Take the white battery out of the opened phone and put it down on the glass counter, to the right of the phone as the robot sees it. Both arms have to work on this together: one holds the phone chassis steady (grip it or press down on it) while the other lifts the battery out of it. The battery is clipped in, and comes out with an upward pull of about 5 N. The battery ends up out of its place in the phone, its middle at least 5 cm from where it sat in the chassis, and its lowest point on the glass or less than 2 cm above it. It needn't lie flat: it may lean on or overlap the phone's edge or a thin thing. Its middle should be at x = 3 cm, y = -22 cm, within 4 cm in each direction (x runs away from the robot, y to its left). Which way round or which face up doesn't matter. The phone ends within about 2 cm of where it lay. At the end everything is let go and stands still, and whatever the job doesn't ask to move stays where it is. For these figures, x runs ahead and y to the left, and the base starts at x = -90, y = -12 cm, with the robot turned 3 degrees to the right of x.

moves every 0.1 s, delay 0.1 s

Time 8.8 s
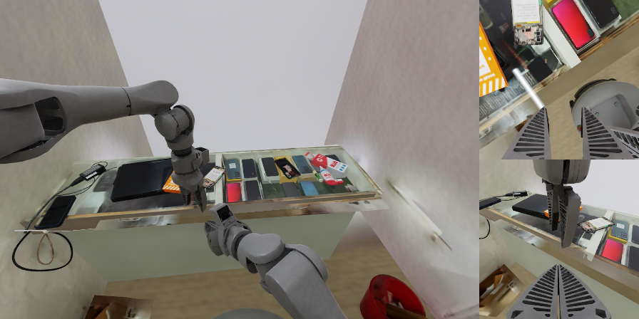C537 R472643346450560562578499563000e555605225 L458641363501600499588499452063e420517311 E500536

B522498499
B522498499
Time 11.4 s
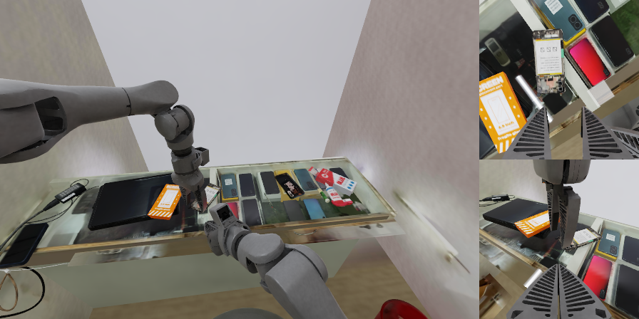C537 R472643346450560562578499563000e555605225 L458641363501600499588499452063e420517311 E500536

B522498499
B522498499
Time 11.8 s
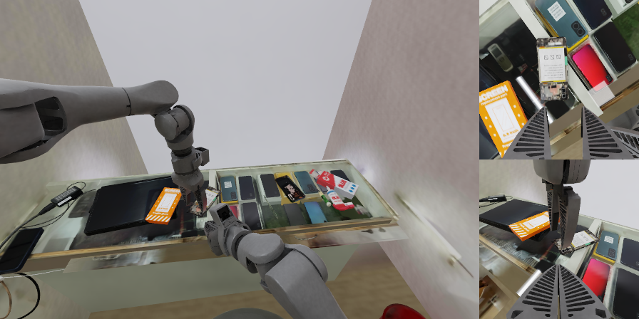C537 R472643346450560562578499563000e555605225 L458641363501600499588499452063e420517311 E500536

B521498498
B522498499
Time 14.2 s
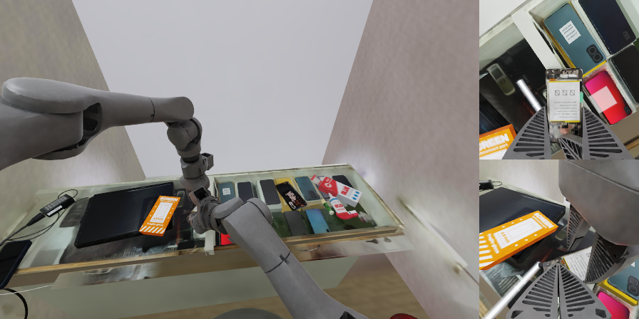C537 R455653362452570553573499569000e540602251 L461653372501600500589500455063e434519316 E500536

R500505500
R501505499 Le508494501
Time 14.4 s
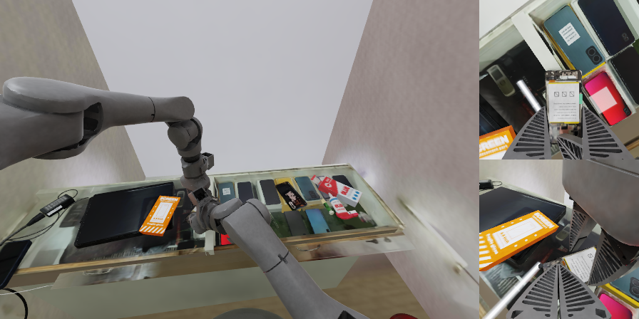C537 R455653362451570553573498569000e540602251 L461653372501600500589499455063e435519317 E500536

R502506498 Le509493501
R503507497 L505496504
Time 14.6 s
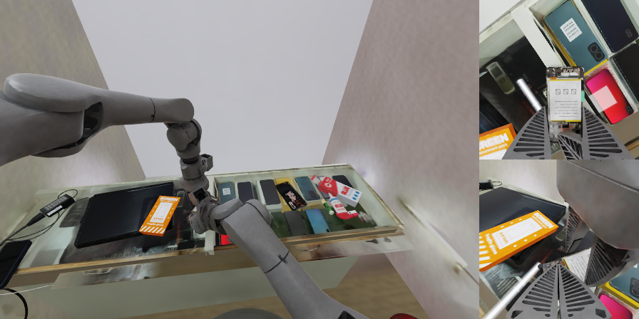C537 R455654362451569553573498569000e540602251 L461653372501600500589500455063e436518317 E500536

R503506497
R503506496 L498502498
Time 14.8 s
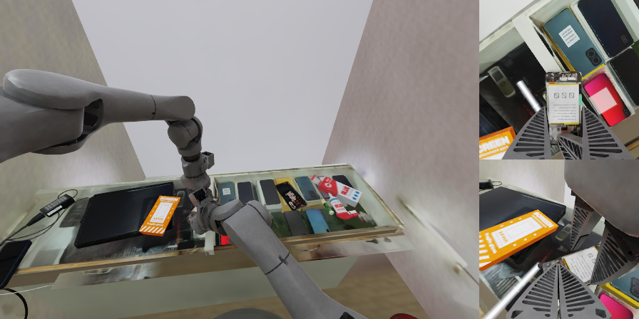C537 R455654363451569553573498569000e541602251 L461653373501600501589500455063e436518317 E500536

R503506496 L499502498
R503506496 Le506496501
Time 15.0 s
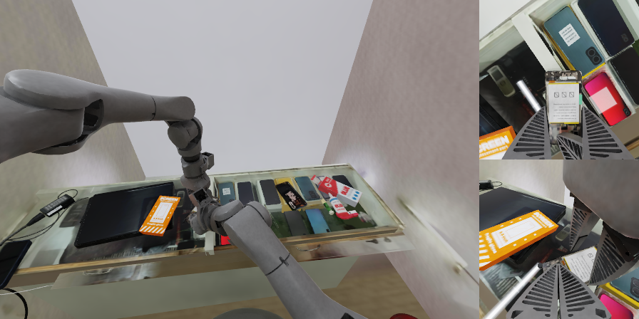C537 R455654362451569553573498569000e541602251 L461653372500600500589500455063e437517317 E500536

R503506497 Le505496500
R503506497 L501497503
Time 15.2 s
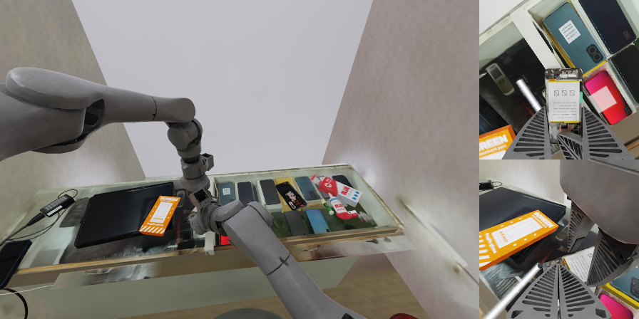C537 R455654362451569554573498569000e541602250 L461653372500600500589500455063e437517317 E500536

R503506497
R503506497
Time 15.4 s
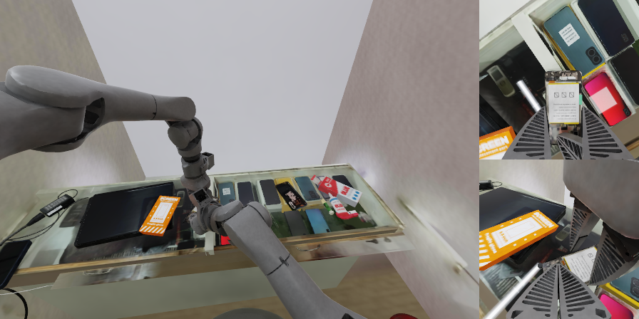C537 R455654362451569554573498569000e541602250 L461653372501600500589499455063e437517317 E500536

R503506496
R503506496
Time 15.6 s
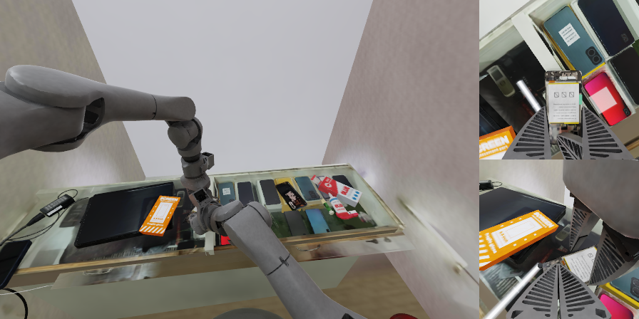C537 R455654362451569554573498569000e541602250 L461653372501600500589500455063e437517317 E500536

R503506497
R503506497
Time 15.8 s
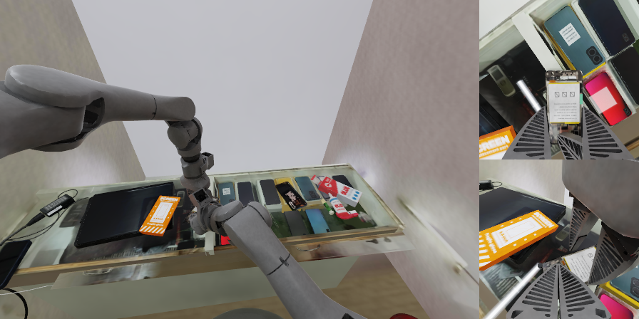C537 R455654362451569554573498569000e541602250 L461653372501600500589500455063e438517317 E500536

R503506497 L501501499499499500500
R503506497 L501502499
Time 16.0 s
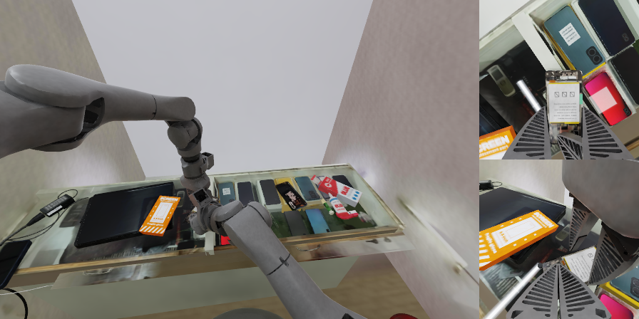C537 R455654362451569554573498569000e541602250 L461653373501600500590499455063e438517317 E500536

R503506497 L499503498
R503506497 L499504497499499500500
